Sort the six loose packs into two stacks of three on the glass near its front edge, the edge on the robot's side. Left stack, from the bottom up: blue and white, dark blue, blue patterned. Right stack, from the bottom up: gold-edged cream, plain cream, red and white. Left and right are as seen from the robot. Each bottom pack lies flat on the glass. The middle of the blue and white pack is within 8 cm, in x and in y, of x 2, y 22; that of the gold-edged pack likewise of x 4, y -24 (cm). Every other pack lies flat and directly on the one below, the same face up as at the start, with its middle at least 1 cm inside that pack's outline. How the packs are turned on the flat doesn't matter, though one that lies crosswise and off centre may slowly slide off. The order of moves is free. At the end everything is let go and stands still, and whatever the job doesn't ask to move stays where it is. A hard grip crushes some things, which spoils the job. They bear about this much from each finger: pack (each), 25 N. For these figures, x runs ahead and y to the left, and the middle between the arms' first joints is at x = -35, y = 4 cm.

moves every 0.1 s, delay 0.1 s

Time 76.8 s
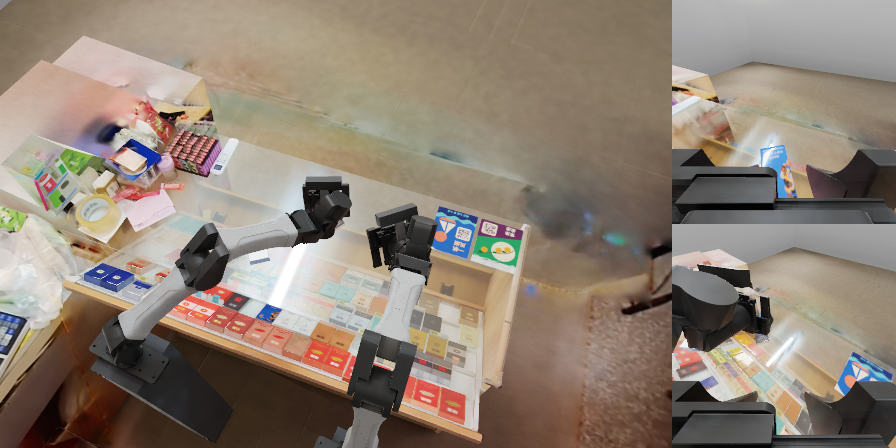C559 R530773397473559576594501533072 L493792448505535594600494497073

L497525499497499504500
L496528498497499504500
L496529498497499504500
L496529498497499504500
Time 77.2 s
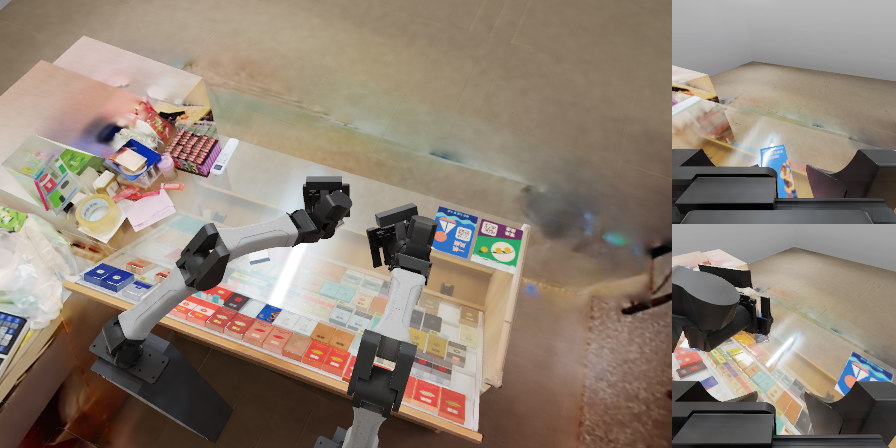C559 R530773397473559576594501533072 L493792448505535593600495497073

L496530498497499504500
L496529498497499504500
L496528498497499504500
L496526498497499504500
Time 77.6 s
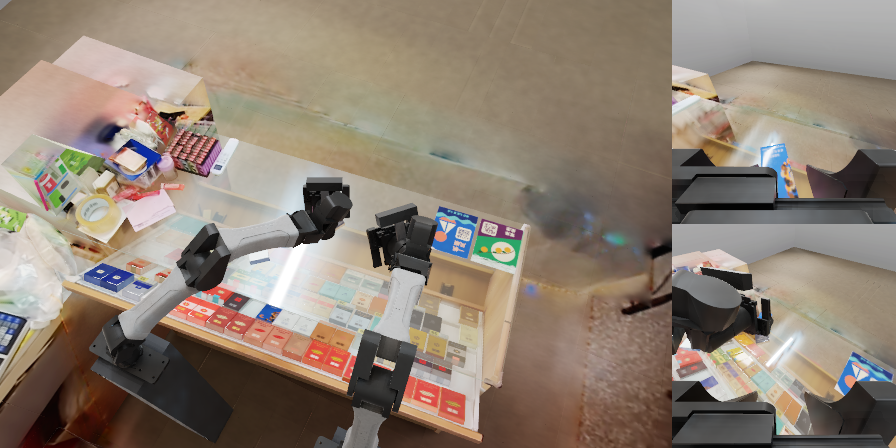C559 R530773397473559576594501533072 L493793448504536593600496497073

L496525498497499504500
L496525499497499504500
L496524498497499504500
L496521498498499503500
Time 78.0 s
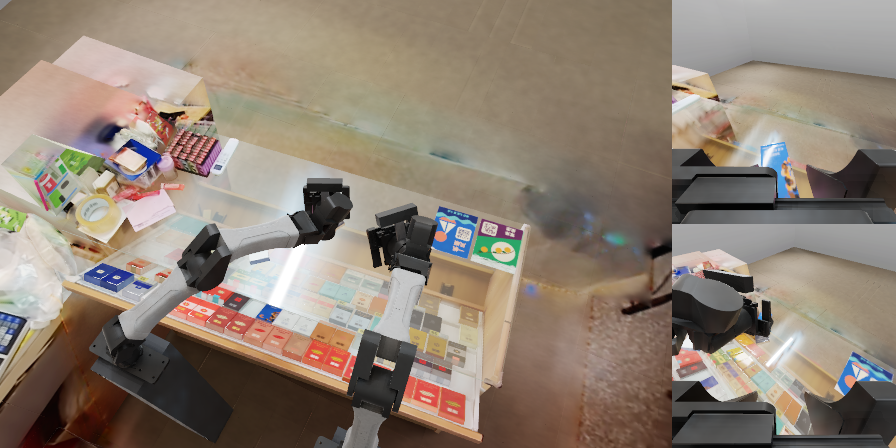C559 R530773397473559576594501533072 L493795448504536593600497497073

L497513499
L499502500
hold
hold
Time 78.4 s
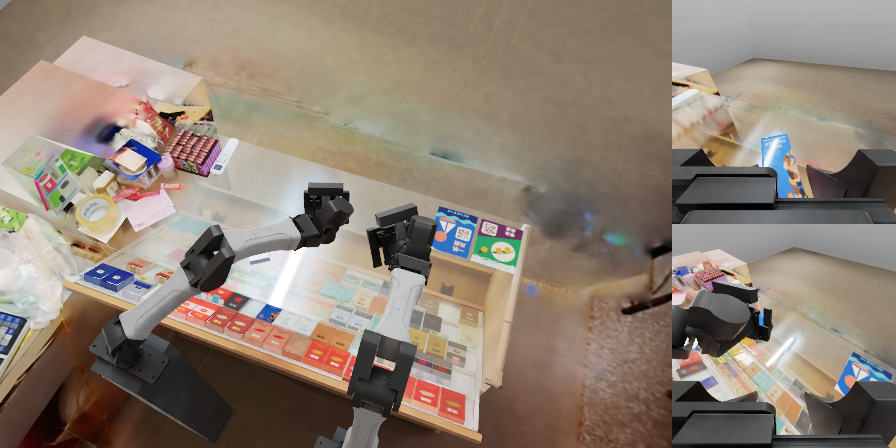C559 R530773397473559576594501533072 L492800447503538592600499497073

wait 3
L500499500500500500495
L500499501500500500495
L500499500500500500490
L500499500500500500490
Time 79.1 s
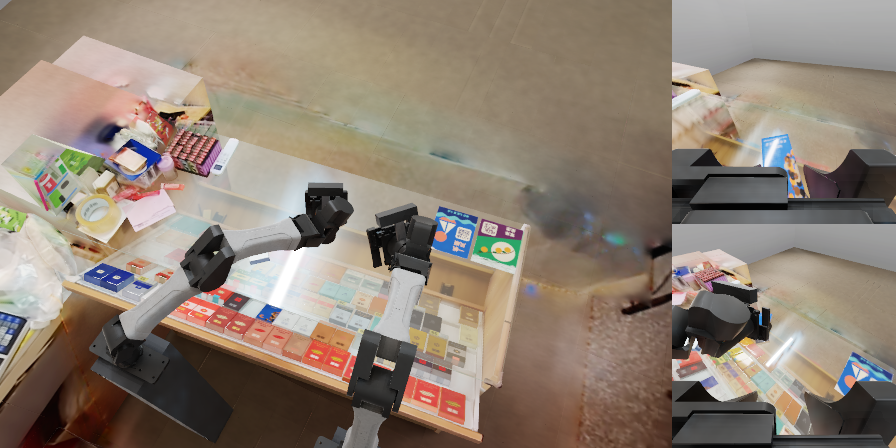C559 R530773398473559576594501533072 L492800447502538592600499498065

L500499500500500500495
L500499500500500500490
L500499500500500500490
L501499500500500500490
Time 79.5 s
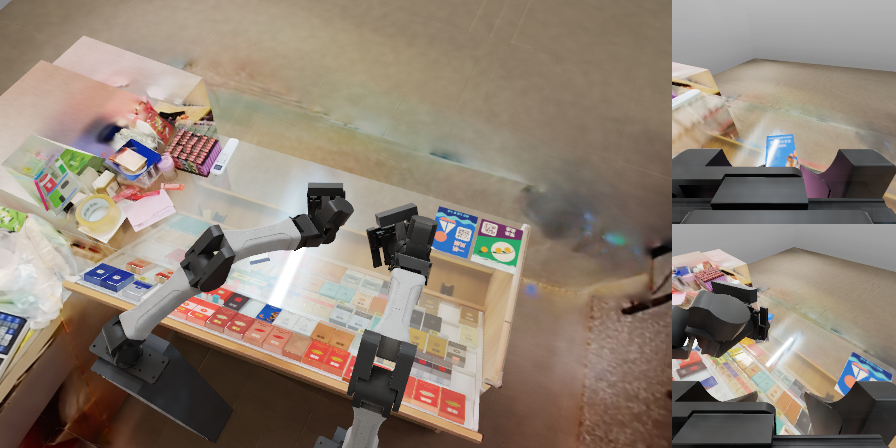C559 R530773398473559576594501533072 L492800447502538592600499498049

L501499500500500500492
L500499500500500500495
L500499500500500500495
L502477501502500496505
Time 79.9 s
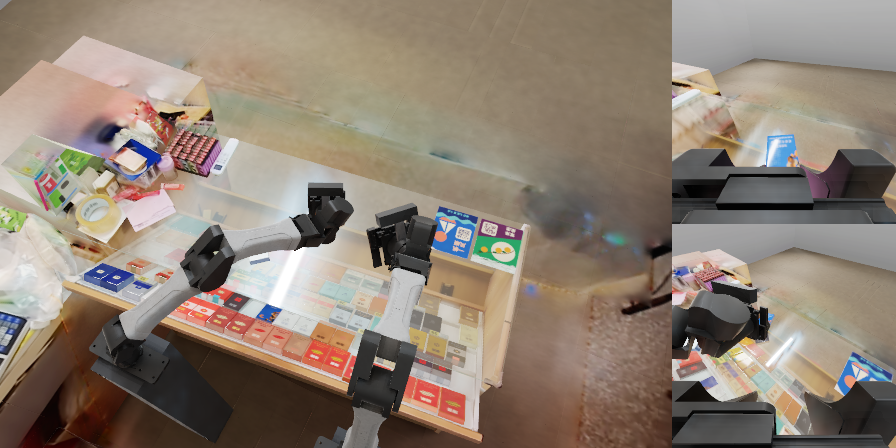C559 R530773398473559576594501533072 L492800447502538592600499498049

L504455502504500493500
L497439510505502491500
L491424518506504489500
L492430517506504489500
L485439525506505490500
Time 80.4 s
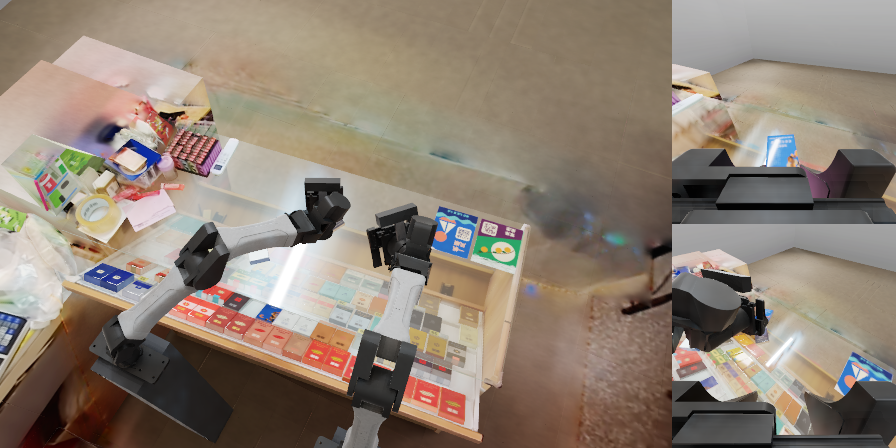C559 R530773398473559576594501533072 L490789449505536593600495497049

L479456526504507494500
L472474524501509499500
L469479524501510500500
L468477522502511499500
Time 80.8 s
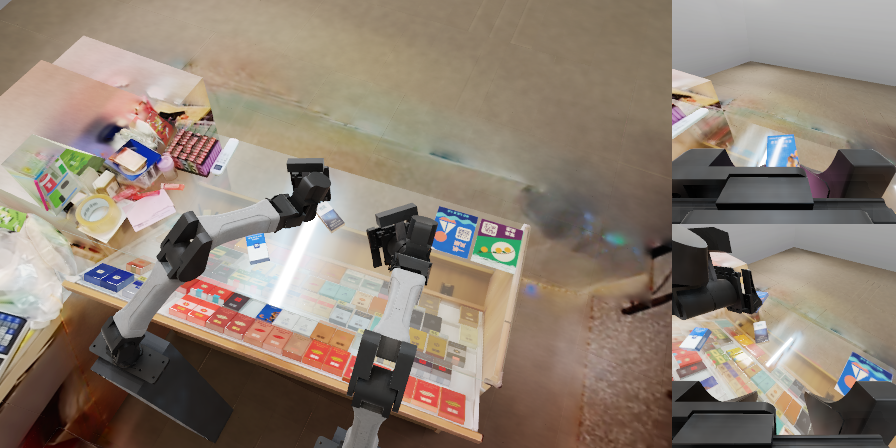C559 R530773398473559576594501533072 L482783456508536593600492495049

L469472519503512498500
L471467516504513497500
L471464514504513497500
L470465510505513497500
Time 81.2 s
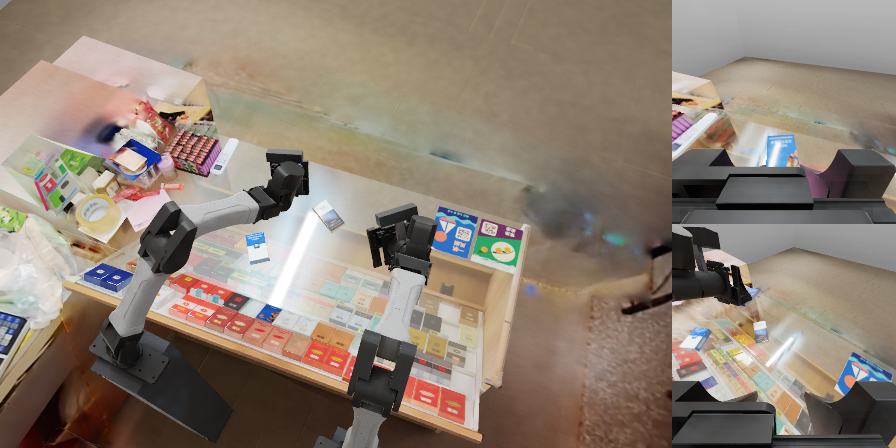C559 R530773398473559576594501533072 L468784462512540591599495489049

L469468507505513498500
L468471503505513498500
L468473501504513499500
L467474498505513499500
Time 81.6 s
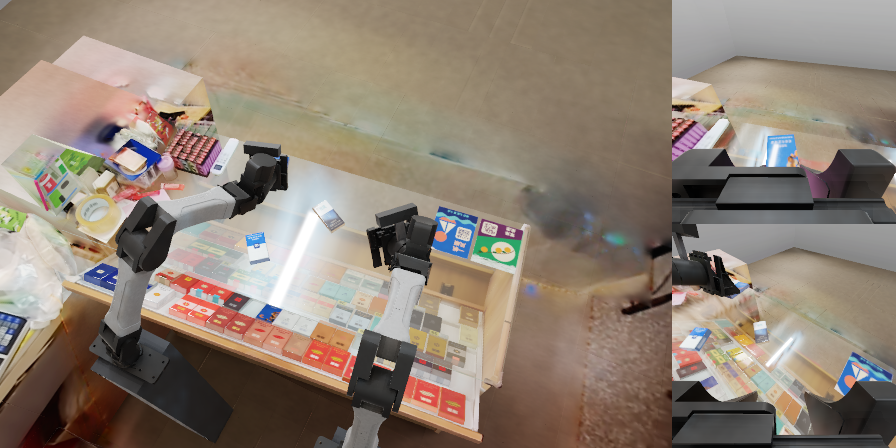C559 R530773398473559576594501533072 L455782463519541589598495481049

L467473496505512499500
L467473492505512499500
L468473490506512499500
L469474487506512499500
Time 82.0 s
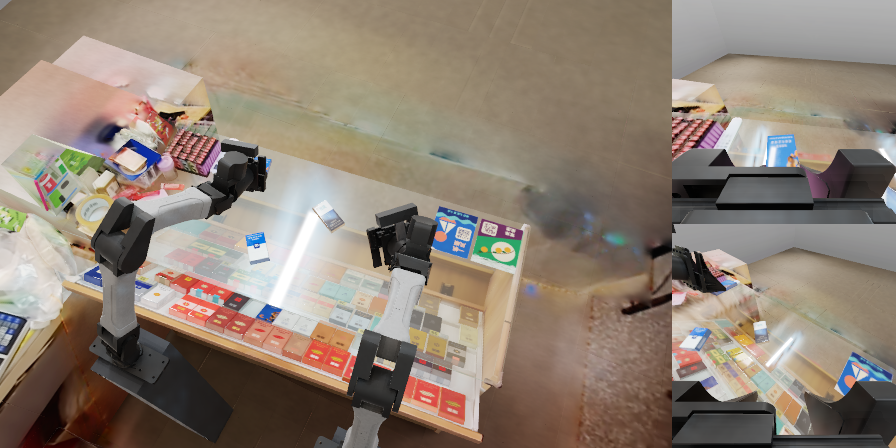C559 R530773398473559576594501533072 L441781461525544586596496474049

L471475486506512500500
L482477490506510499500
L486478490506510499500
L489480489506509499500
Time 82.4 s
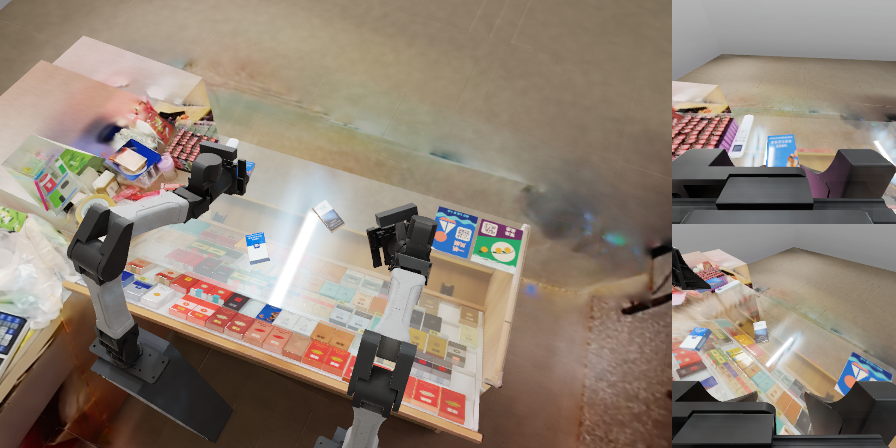C559 R530773398473559576594501533072 L430778457531543585594497467049

L487483488505508500500
L487482491505507500500
L490481493506506499500
L492483493505506499500
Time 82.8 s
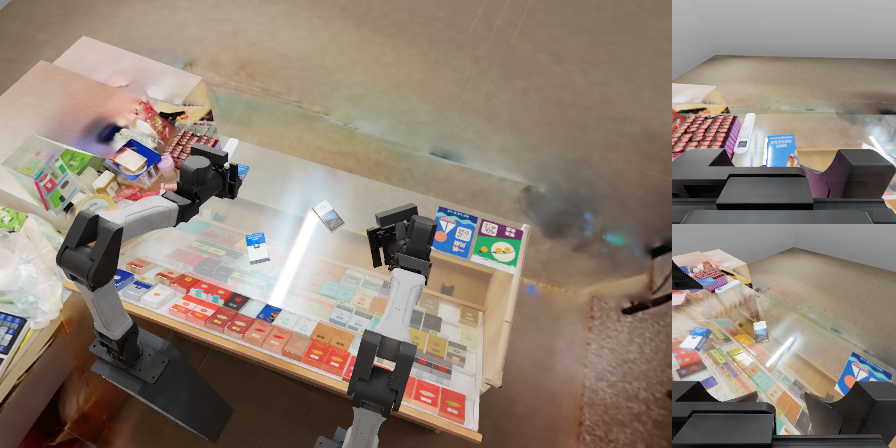C559 R530773398473559576594501533072 L426777454534544583593497464049

L494484493505505500500
L494484494505505500500
L494485494505504500500
L493486494505504500500
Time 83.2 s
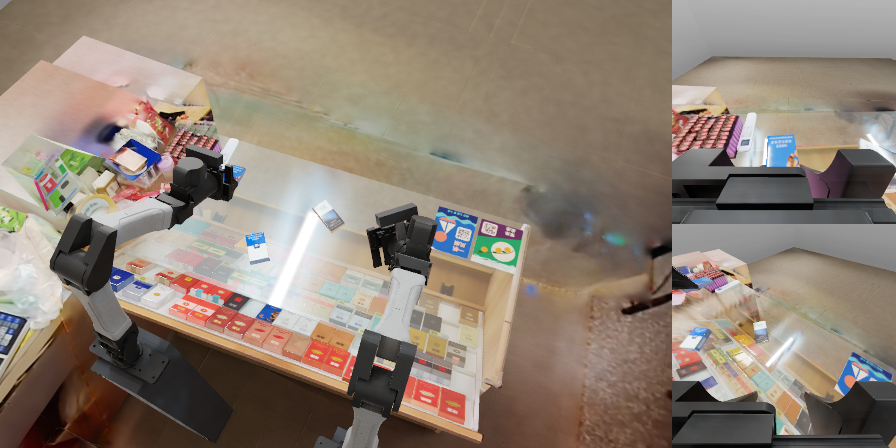C559 R530773398473559576594501533072 L424777452536544583592498461049

L494486495505504500500
L496486497504503499500
L498486499505503499500
L499486499505503499500
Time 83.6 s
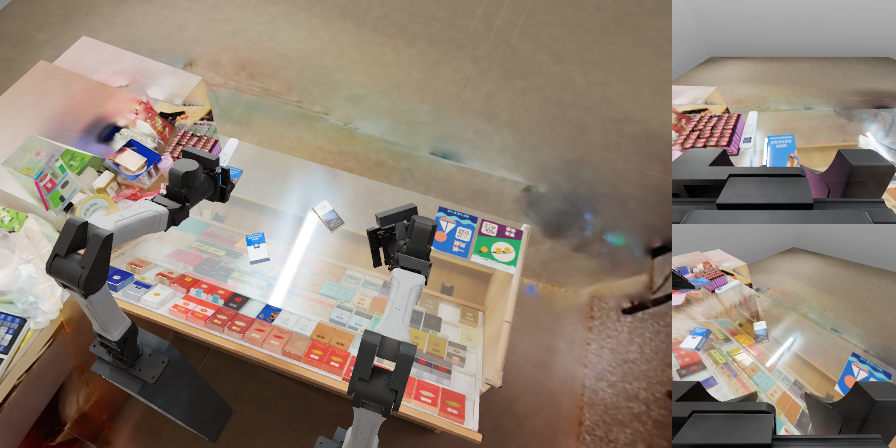C559 R530773398473559576594501533072 L422777450536544582592498460049

L500487499504503499500
L499486500505503499500
L499485500505502499500
L499487500504502499500
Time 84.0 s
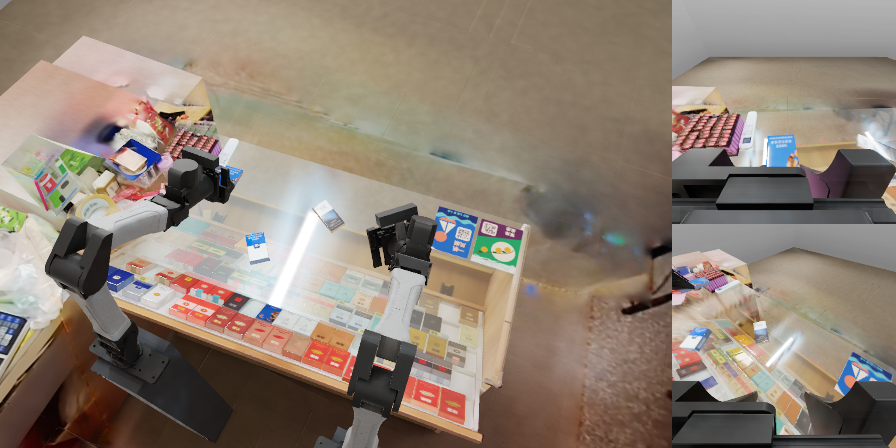C559 R530773398473559576594501533072 L422776450538543582591498459049

L501491501503501499500
L501496501
hold
L500502500
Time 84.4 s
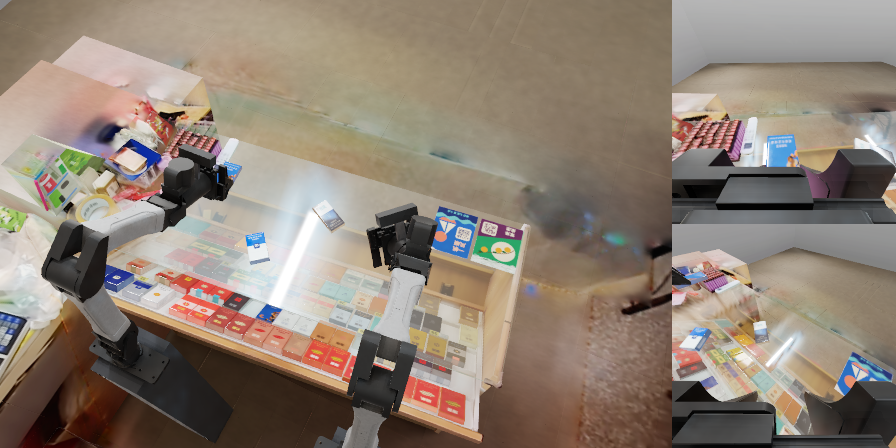C559 R530773398473559576594501533072 L422772450539540583591498458049

L500502500
L500502500
L500502500
L500502500
L499502500
L500502500
L500502500
L500502500
R495501513501498500495 L500502500
R490501526503496500495 L500502500
R486502538505495500500 L500502500
R480506546505494500500 L500502500
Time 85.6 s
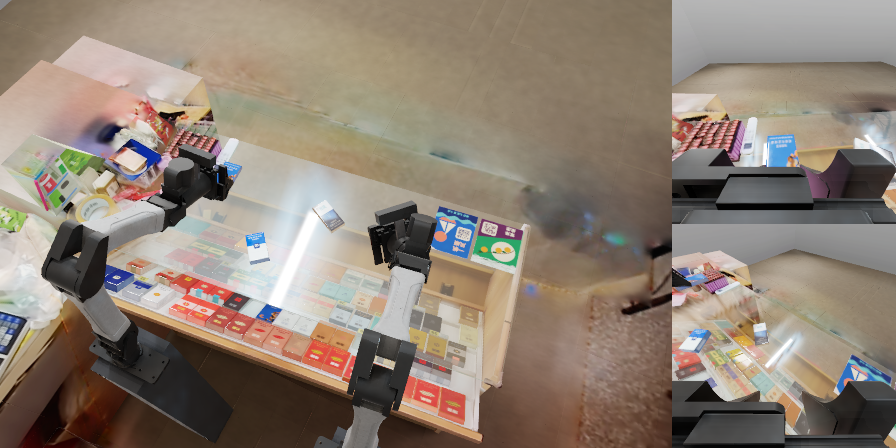C559 R529771402472556578594499535066 L422772450539540583591498458049

R476511546505494501500 L500502500
R475512545504494501500
R475510543505495501500 L500502500
R474508543505495501500 L500502500
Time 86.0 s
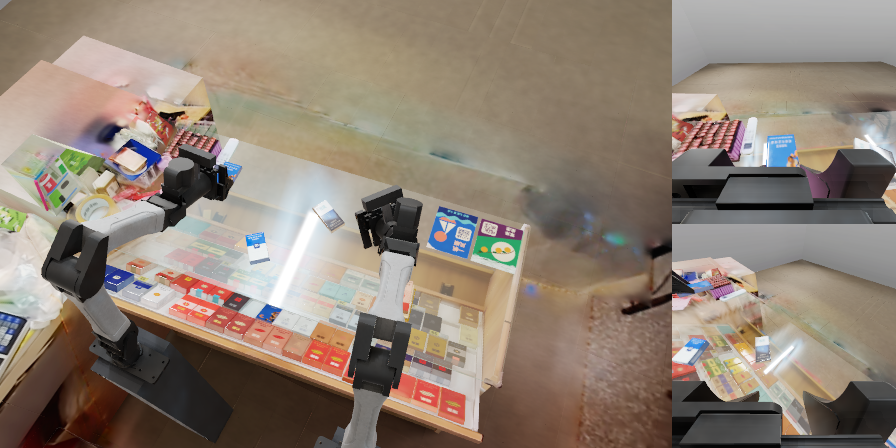C559 R521773415467552578591496542066 L422772450539540583591498458049

R472508541505495502500
R471510541505495502500
R469513538505494502500 L500502500
R467516536504494502500
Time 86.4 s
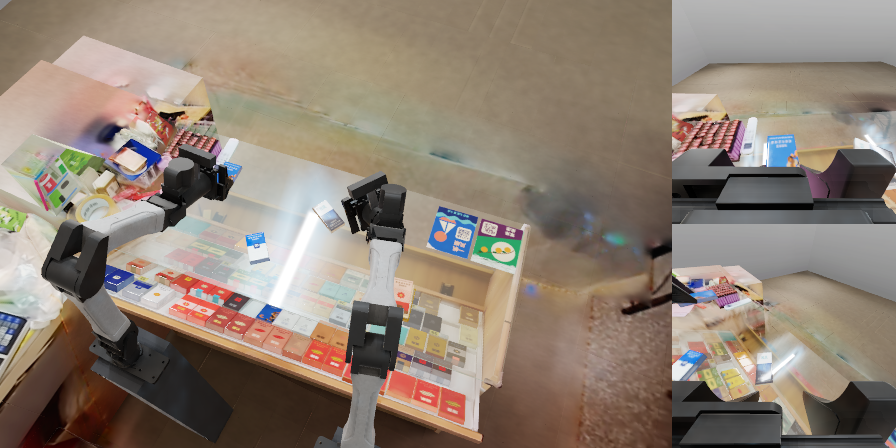C559 R512772427462547580588493547066 L422772450539540583591498458049

R465519534503494502500
R464521532503494502500
R464525529502494502500
R466530525501495502500
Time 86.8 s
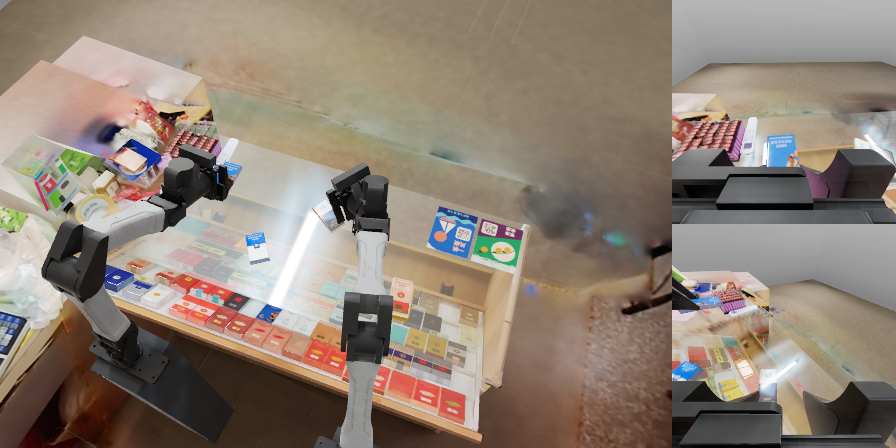C559 R503775435457543579585491552066 L422773450539540583591498458049

R476527518500497502500
R483531513498498502500
R489532510497499502500
R491531510497499502500
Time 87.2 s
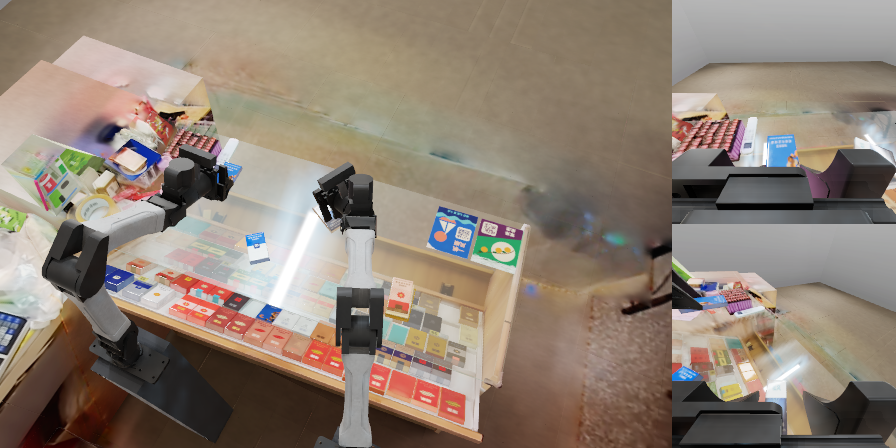C559 R495781440453542577583492555066 L422773450539540583591498458049

R493531508496499501500
R493529506496499501500
R494528503496499501500
R494527501496499501500
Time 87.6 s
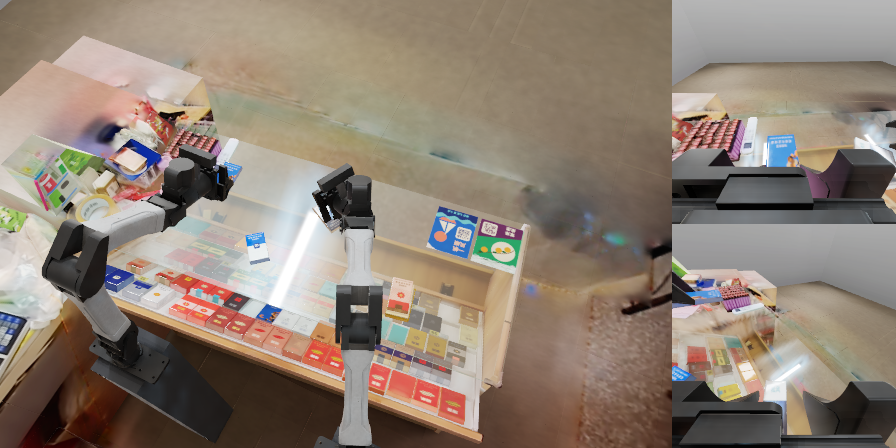C559 R494785441452542577583492556066 L422773450539540583591498458049

R495527501495500501500
R495530501495500501500
R496532500495500501500
R496530500495500501500
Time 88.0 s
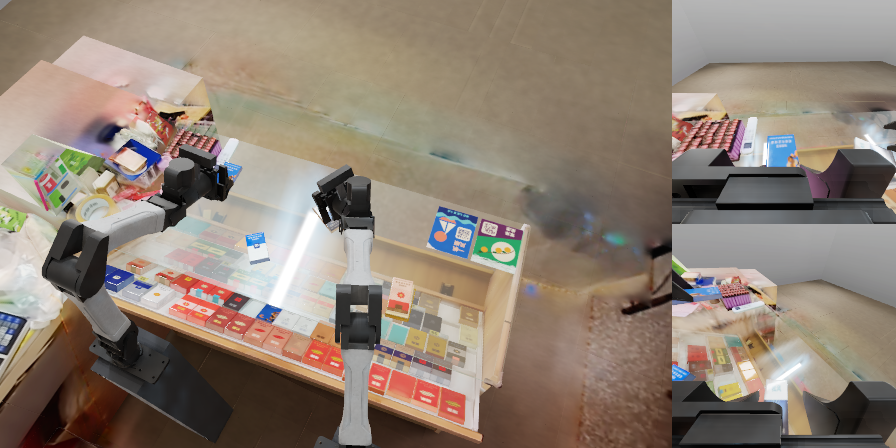C559 R494787441452543576583493556066 L422773450539540583591498458049

R496526501496500501500
R496524501496500501500
R496524501496500501500
R496524501496500501500
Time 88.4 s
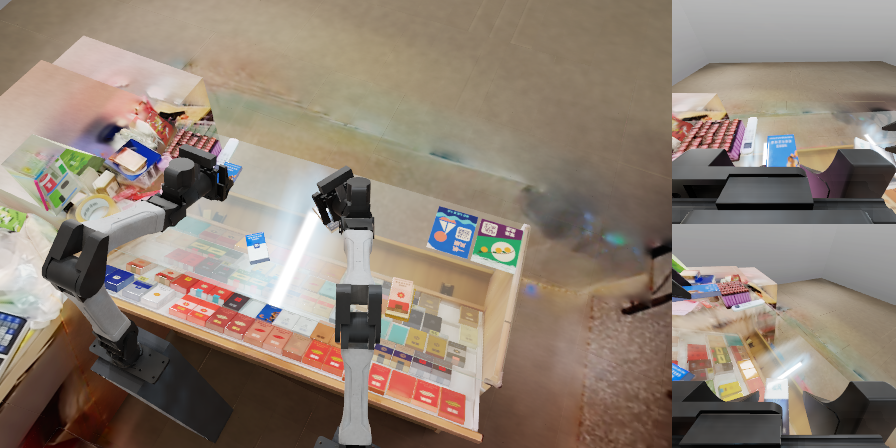C559 R494788441452544576583493556066 L422773450539540583591498458049

R496522501496500501500
R496519500497500501500
R497511500
hold
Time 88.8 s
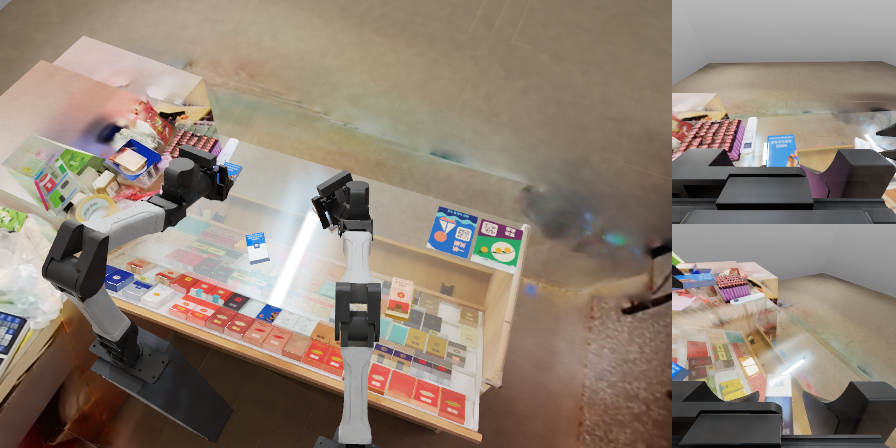C559 R493795441452546574583496556066 L422773450539540583591498458049

R500495501
R501495501
R501496501
R501496501
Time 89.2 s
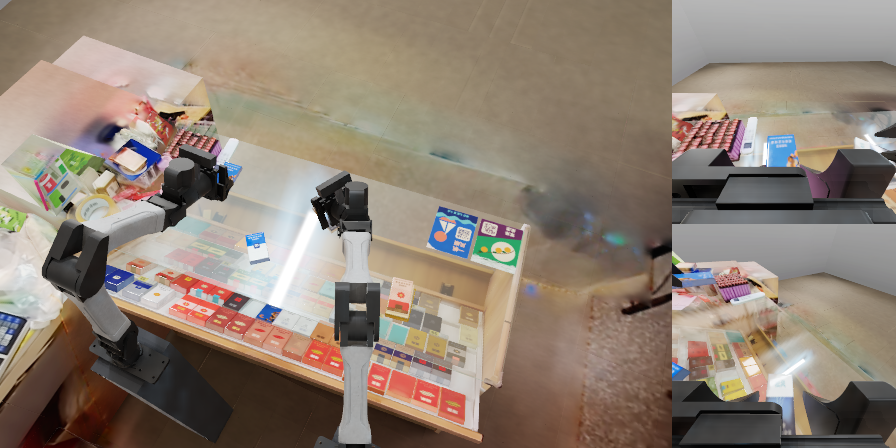C559 R493795441452546574583496556066 L422773450539540583591498458049

R501497500
R501497500
R501497500
R501497500
R501498500
R501503499499500500500
R500509499498500500500
R500516498496500500500
R499524497495500500500
R500529496494500500500
R500534495493500500500
